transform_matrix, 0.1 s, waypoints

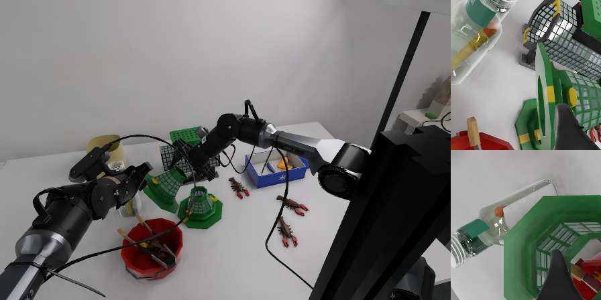R 394 126 178, 23 63 -74, -47 -59 -65, 50. L 318 228 236, 78 -19 -59, 19 -83 52, 27. Camera -143 116 650, 78 -18 -60, -22 -98 0
right matrix: 0.850 -0.473 0.233 0.394 -0.502 -0.591 0.631 0.126 -0.160 -0.654 -0.740 0.178; gripper: 0.050
left matrix: 0.593 0.192 0.782 0.318 0.523 -0.830 -0.193 0.228 0.612 0.524 -0.592 0.236; gripper: 0.027

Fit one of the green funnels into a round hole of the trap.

right matrix: 0.846 -0.459 0.269 0.400 -0.508 -0.546 0.666 0.128 -0.159 -0.701 -0.695 0.199; gripper: 0.044
left matrix: 0.590 0.183 0.786 0.318 0.518 -0.833 -0.195 0.228 0.619 0.522 -0.586 0.236; gripper: 0.026
